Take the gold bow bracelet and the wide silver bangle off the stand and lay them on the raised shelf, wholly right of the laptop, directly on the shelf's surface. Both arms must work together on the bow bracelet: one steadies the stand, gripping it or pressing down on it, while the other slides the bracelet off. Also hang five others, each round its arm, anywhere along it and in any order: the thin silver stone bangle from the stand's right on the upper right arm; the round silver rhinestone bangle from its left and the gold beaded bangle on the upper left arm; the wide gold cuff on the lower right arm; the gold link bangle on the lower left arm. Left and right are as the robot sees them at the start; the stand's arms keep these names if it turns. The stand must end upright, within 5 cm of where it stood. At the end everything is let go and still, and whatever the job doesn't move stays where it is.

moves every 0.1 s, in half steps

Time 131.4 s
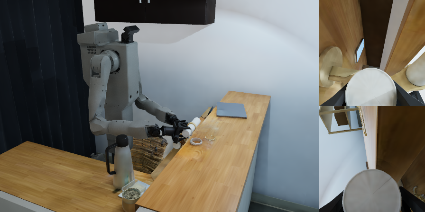C520 R547689646598514514485598510064e400699691 L550711690549514414515401493054e456701822 E500540

R500504500500500500518 L500498500500500500528
R500502500500500500512 L503496501500498500518
L503496501
L503496503
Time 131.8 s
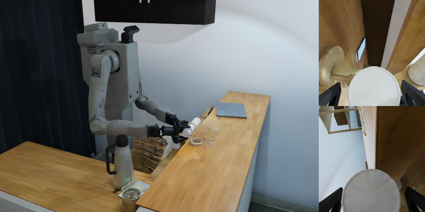C520 R547689646598514514484598510078e400699691 L550712689549514414515401492076e456701822 E500540

L503496501
L500498500
hold
R494500489 L511500524
R490498478 L521500545
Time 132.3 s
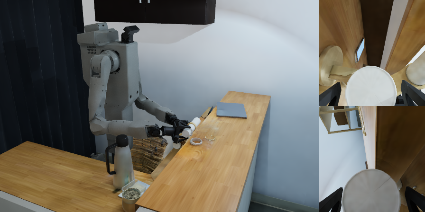C520 R547688646598514515484598509078e400699691 L550711691549514414515401493076e456701824 E500540

R486496473 L526502571511498489500
R484496468 L530504587523496476500
R490500480 L517506579535496468500
R496502495 L511510569540496464500
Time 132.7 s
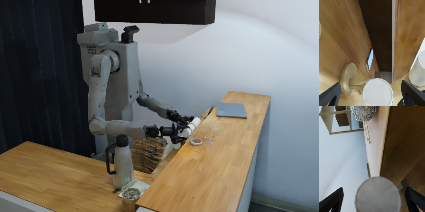C520 R545687641598514514485598509078e399698688 L556711706555520419498403475076e459699836 E500540

L502512552542498463500
L500516547544498464500
Re505504509 L502516544545500466500
Re506504511 L506512540546500468500
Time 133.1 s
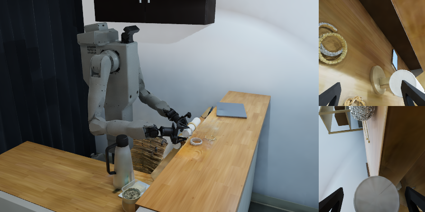C520 R544687641598514515485598509078e399698688 L554716715561531428477420445076e463696847 E500540

L512516543548502467500
L511516541546504470500
L510520539547506472500
L515522539550508473500
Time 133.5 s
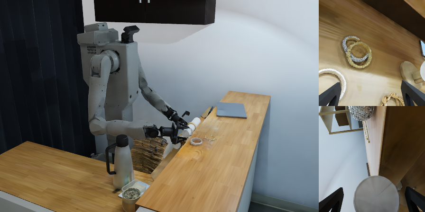C520 R544687641598514515485598509078e400698689 L555721723567541439461450423076e470692853 E500540

L515524535549510477500
L519522534547508478500
L521518528542508480500
L517518522537510486500
